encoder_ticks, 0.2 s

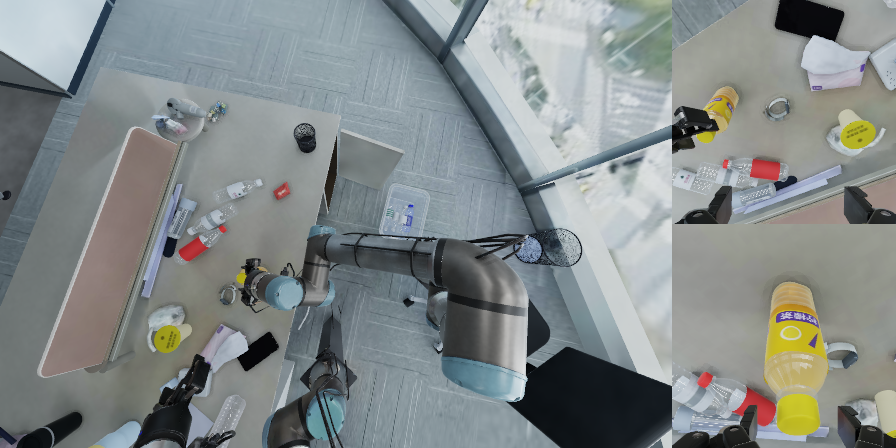R joints 125 -72 109 -166 -87 -4, 482 211 205, 49 41 -77, -64 77 0, 66. L joints 73 -126 111 -102 -81 -16, 373 370 430, 48 1 -88, -3 100 0, 87. Camera 304 -52 994, 10 -11 -99, -72 -69 0
3470,1225,3287,156,1058,2007,66,2876,613,3313,886,1123,1860,87

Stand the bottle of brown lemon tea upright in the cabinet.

3471,1231,3285,153,1058,2007,66,2876,613,3313,886,1123,1860,87
